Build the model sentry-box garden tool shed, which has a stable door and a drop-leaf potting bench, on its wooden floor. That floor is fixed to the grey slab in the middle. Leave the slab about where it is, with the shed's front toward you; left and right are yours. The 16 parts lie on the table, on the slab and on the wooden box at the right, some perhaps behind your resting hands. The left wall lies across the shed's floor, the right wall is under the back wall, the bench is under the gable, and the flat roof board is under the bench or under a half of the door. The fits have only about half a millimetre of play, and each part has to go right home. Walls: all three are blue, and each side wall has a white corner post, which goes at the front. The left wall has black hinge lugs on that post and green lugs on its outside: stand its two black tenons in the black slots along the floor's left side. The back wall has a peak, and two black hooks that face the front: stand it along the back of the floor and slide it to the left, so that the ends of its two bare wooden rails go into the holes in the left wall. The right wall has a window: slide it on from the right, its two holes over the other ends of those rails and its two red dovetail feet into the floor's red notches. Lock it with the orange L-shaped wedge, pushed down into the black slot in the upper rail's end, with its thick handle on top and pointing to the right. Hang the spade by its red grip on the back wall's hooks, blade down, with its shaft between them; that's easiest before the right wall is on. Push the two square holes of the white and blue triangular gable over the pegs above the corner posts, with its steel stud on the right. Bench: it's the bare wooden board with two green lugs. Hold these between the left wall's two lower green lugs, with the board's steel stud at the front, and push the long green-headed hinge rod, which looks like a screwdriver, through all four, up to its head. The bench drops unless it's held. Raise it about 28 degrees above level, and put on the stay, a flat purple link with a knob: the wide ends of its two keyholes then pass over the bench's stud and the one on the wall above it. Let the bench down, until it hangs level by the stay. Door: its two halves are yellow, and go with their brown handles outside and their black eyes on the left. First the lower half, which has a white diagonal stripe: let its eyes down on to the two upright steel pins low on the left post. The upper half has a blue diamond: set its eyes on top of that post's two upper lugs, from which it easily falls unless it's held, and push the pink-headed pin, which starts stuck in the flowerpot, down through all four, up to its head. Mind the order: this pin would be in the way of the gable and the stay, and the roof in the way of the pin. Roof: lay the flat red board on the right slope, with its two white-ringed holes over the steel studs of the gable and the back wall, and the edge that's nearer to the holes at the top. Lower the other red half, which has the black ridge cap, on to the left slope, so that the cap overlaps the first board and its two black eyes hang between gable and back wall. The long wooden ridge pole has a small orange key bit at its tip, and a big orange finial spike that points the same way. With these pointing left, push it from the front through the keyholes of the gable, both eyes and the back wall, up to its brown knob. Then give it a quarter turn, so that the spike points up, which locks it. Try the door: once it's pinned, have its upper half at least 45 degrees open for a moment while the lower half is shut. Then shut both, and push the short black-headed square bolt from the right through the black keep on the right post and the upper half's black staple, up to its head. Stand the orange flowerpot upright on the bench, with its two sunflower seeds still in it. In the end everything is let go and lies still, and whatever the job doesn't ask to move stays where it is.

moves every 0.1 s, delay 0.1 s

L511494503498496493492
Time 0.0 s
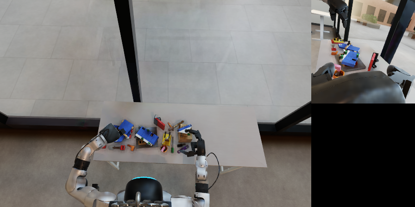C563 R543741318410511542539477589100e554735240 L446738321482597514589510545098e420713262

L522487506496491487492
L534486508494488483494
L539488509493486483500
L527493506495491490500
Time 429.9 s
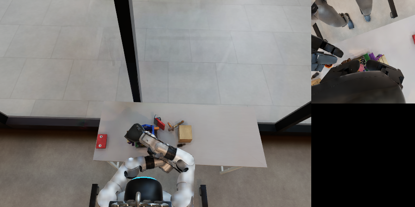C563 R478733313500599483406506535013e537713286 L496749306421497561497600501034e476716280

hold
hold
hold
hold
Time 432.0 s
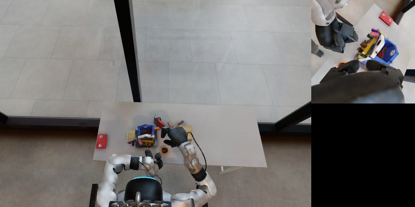C563 R515725315440580500452464580013e561724258 L493751306463507593505600494000e459716285

R515509501500506506500 L501499502
R511510499500505505500
R509509499500504504500
R507509499499502503500
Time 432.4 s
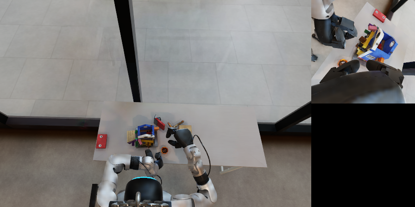C563 R521728315434575506461459583013e561727253 L493751307464507593505600495000e459716285

R507509498499502503500
R506509498499502503500
R506509498499502503500
R505508498499502502500
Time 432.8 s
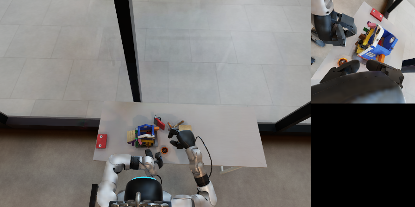C563 R523730316431572509466457584013e561728250 L493751307463507593505600495000e459716285

R503506497
R501504497
R500503497
R499504497
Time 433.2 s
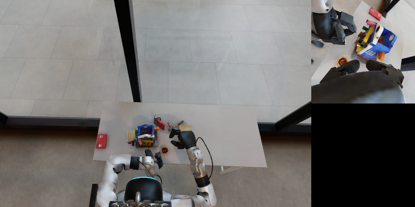C563 R524730316430571510468457584013e561728249 L493751307463507593505600495000e459716285

R499504497
R499504497
R499504497
R499502497
R499501498
hold
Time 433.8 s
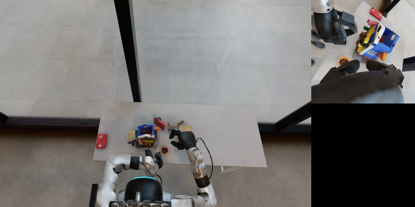C563 R524731315430571509468458585013e561728249 L493751307463506593505600495000e459716285

hold
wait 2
L500500502
L499500505
L500500507
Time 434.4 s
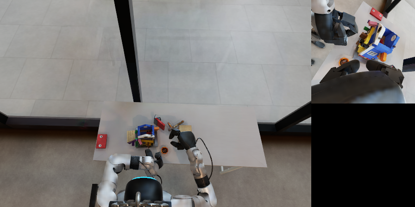C563 R524731315430571509468458585013e561728249 L493751307464507593505600495000e459715285

L500500507
L500500508
L502500507
L502500508
